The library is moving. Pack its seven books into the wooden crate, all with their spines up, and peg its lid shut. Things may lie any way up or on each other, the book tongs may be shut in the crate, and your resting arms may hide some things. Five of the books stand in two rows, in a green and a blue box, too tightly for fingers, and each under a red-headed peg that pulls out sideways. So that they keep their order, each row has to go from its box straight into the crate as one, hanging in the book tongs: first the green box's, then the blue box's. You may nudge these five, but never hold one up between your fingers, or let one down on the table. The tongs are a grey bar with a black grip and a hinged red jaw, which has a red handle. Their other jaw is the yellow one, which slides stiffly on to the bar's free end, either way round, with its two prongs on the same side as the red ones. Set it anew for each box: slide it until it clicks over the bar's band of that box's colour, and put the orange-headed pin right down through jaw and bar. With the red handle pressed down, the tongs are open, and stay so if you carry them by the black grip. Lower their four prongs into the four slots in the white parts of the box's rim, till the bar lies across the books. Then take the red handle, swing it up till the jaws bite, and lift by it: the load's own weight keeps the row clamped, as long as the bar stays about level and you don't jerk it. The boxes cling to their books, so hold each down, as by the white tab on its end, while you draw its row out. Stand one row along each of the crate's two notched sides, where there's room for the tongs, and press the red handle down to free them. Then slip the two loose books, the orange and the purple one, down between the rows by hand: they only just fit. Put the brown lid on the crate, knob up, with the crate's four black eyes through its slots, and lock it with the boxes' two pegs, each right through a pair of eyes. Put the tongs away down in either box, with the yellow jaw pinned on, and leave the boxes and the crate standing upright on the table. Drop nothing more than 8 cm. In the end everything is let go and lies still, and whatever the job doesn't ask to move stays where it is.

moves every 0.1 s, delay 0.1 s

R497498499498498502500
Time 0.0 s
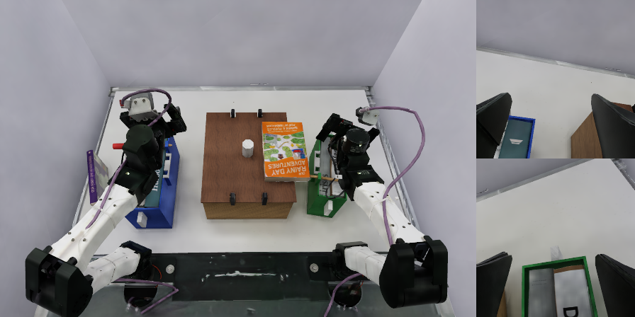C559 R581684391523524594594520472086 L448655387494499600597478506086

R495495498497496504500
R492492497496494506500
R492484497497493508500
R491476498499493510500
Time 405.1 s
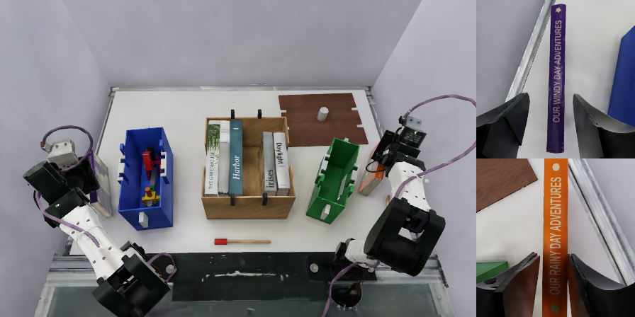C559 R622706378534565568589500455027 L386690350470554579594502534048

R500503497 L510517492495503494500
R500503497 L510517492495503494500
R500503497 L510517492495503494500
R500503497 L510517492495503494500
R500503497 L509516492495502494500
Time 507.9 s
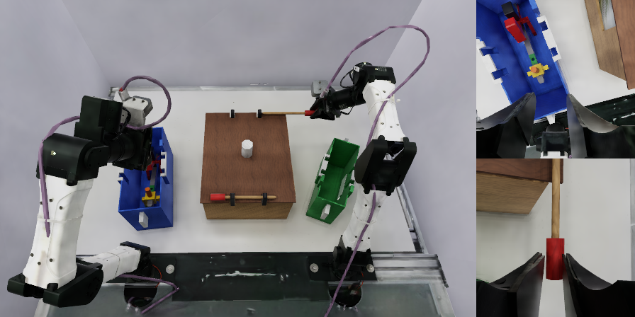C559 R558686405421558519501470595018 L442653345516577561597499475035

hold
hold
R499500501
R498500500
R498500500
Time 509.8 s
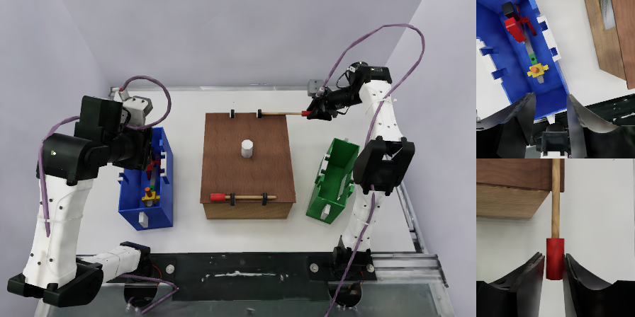C559 R556687405421559519502472596018 L442653345516577561597499475035

R499498502
R499498502
hold
hold
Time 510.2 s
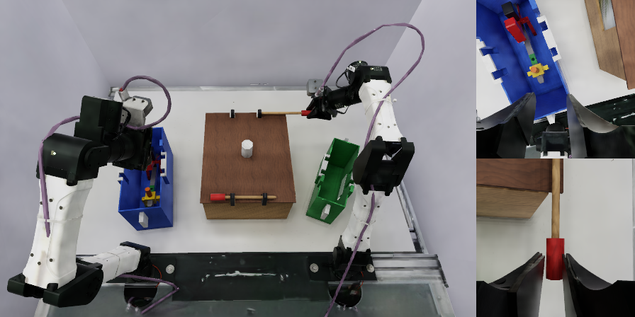C559 R556686405422560519501471596018 L442653345516577561597499475035

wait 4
R497501500
R494501500498500502490
R493501501
R490500501498499501490
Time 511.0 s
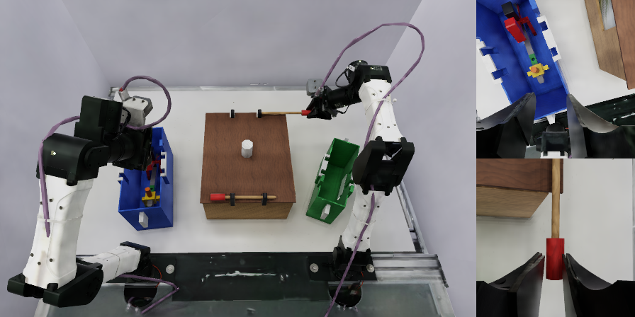C559 R556686405422560519502472596018 L442653345516577561597499475035

R487500501
R486501501498499501490
R486502501497499502490
R488502502497500502490
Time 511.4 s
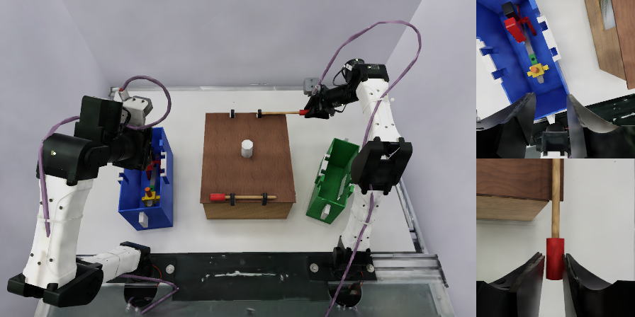C559 R553685405423561518501473596018 L442653345516577561597499475035

R488503502497499502490
R487503502497499502490
R487503502497499502490
R488504502497499502490
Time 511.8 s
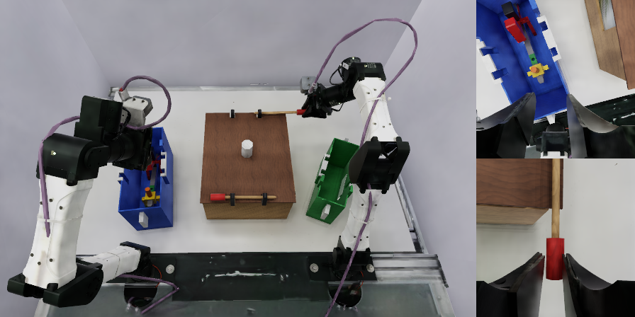C559 R551685405423561517501475597017 L442653345516577561597499475035

R488504501497500502490
R487504501497500502490
R488504502
R487504503
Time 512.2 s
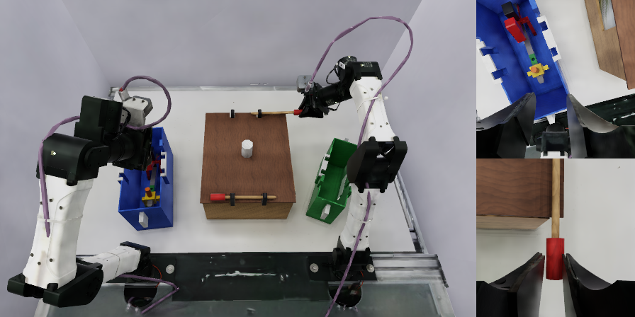C559 R549684404423561516502477597018 L442653345516577561597499475035

R487504503498499501490
R487504503
R486504503
R487504502498499502490
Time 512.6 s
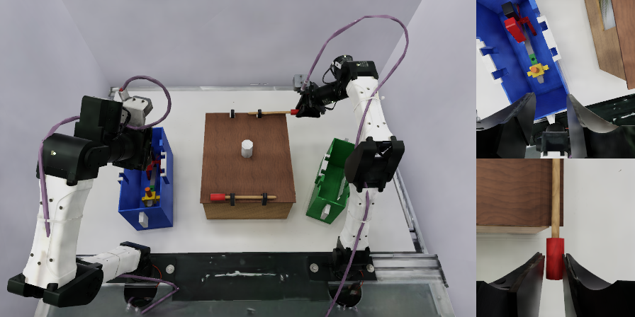C559 R546684404423562514501478598018 L442653345516577561597499475035

R489504503
R488504503498499502490
R486504502
R487504502498499502490
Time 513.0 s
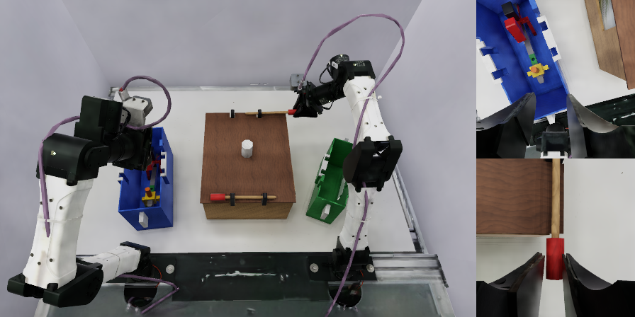C559 R544684404423562514501480598018 L442653345516577561597499475035

R490504502
R492504503
R493504503
R494504503
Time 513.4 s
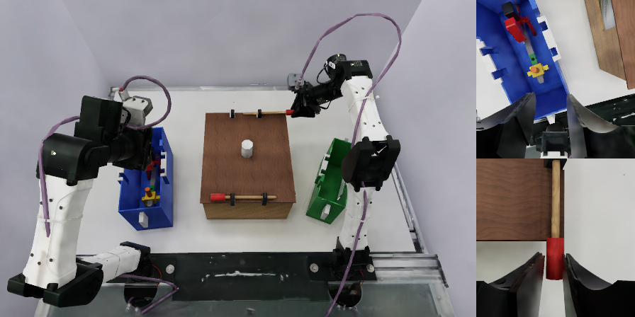C559 R543684404423562513502481598018 L442653345516577561597499475035

R495504502
R495503502
R495503502
R496503502
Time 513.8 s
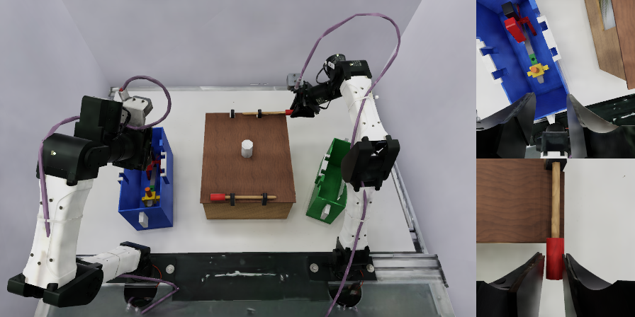C559 R542685404422561513501481598018 L442653345516577561597499475035

R498502502
R500502502
R501502501
R502501501
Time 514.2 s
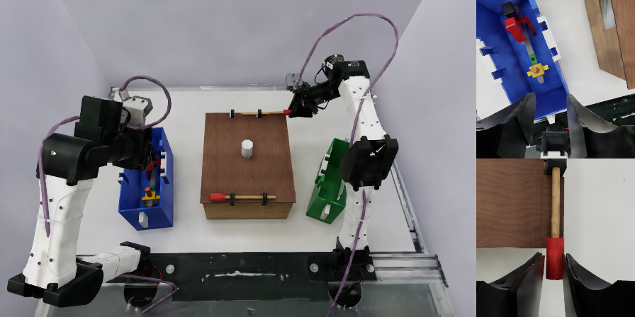C559 R541685405421560512501481598018 L442653345516577561597499475035

R502501501
R501501501
R501501501
R501501501
R501501501
R501501501
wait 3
R499501500
R497501500
R496501500499500500490
R494501501
R493501501
R492500501500500501490
R492500501
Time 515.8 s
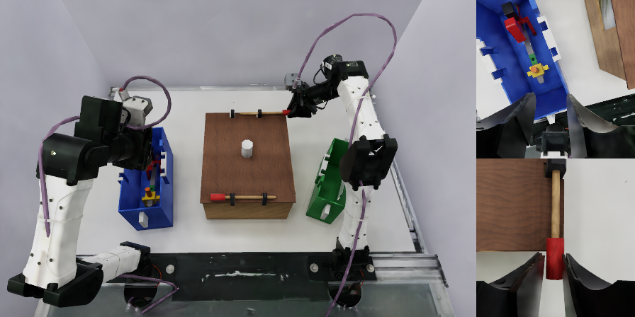C559 R539685405421560511501483598018 L442653345516577561597499475035

R493500501500500501490
R492500501
R492500501500499501490
R492500501
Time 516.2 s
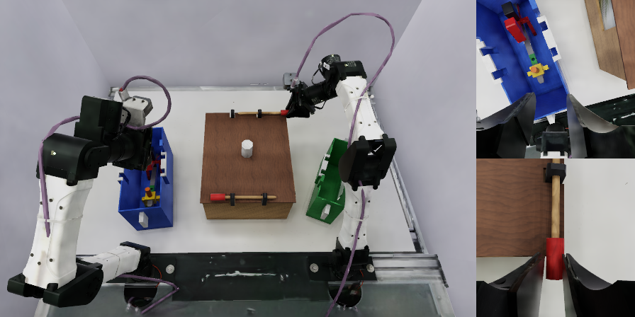C559 R538685405421560511502484599018 L442653345516577561597499475035

R494500501
R496499501
R498498501
R498498501
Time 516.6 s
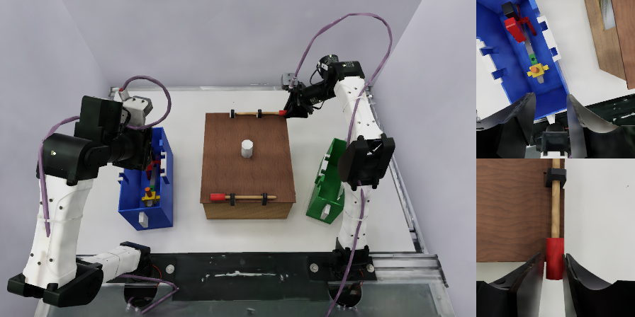C559 R537686405420559510501484599018 L442653345516577561597499475035

R498498501
R498499501
hold
hold
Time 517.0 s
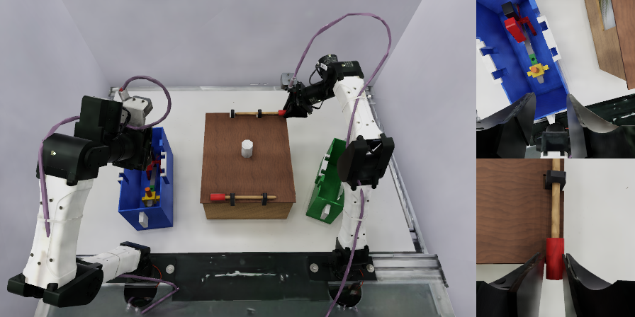C559 R536686405420559510501484599018 L442653345516577561597499475035

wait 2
R500499500
R498499500
R497499500
R496499500
R496499501
R496499501
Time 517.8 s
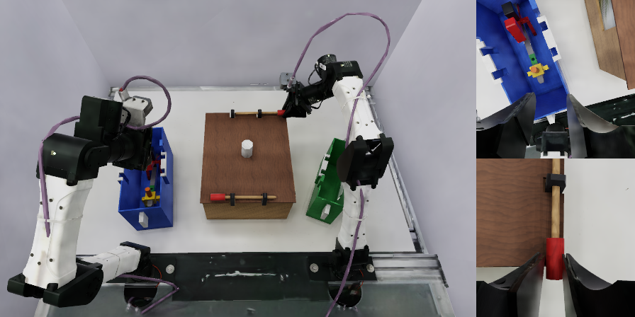C559 R535685405420559510501484599018 L442653345516577561597499475035

R496499501
R495499501
R495499501
R495499501
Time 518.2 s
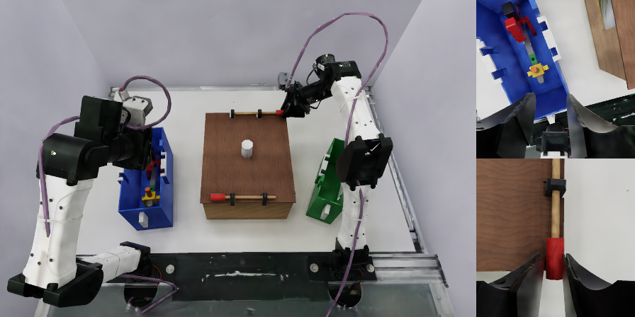C559 R534685405420559510501484599018 L442653345516577561597499475035

R496500501
R496500501
R497500501
R498500501
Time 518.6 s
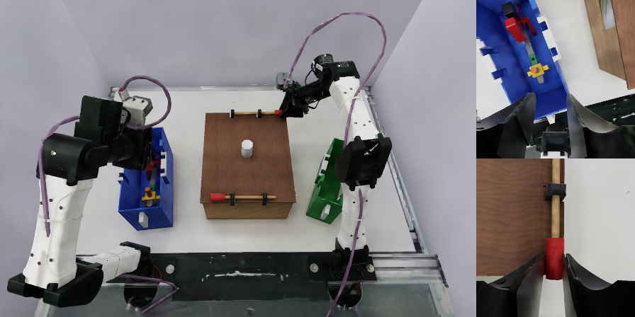C559 R533685405420559510501485599018 L442653345516577561597499475035

R498500501
R498500501
R498500501
R498500501
R498500501
hold
R504498500
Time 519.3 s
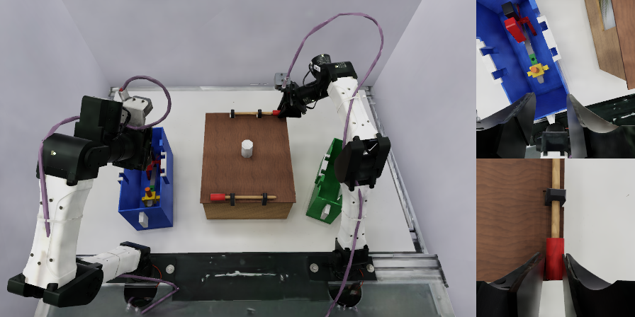C559 R532686405419559509500485599017 L442653345516577561597499475035

R504498500
R504498500
R503498500
R503498500
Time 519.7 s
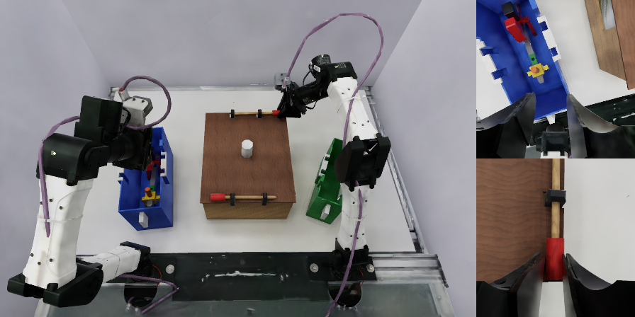C559 R532686405419558510500484599017 L442653345516577561597499475035

R503498500
R502498499
R501498499
R501498499
R501498499
hold
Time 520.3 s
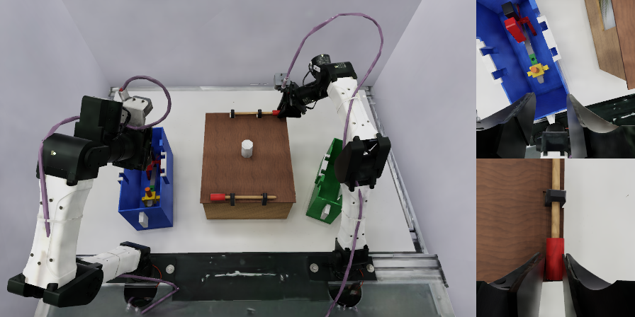C559 R532686405420559510500484599017 L442653345516577561597499475035

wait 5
R499499499
R496499499
R494499499
R492500499
R491500500
R490500500
R488500501
